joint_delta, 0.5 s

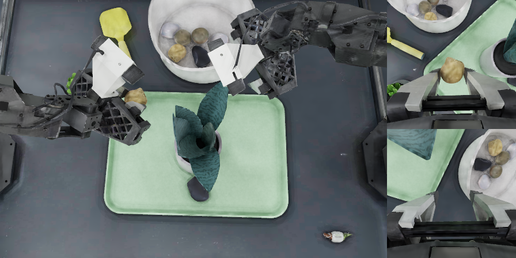R joints -25 0 22 -3 51 -50, 161 -105 133, 13 25 -96, 86 45 23, 55. L joints 2 -9 39 45 38 -75, 92 108 130, 42 -44 -80, -70 -71 3, 38. Camera -152 1 791, 28 -1 -96, -1 -100 1

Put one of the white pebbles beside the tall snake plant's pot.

R432628340570514606501 L345521526610529331483
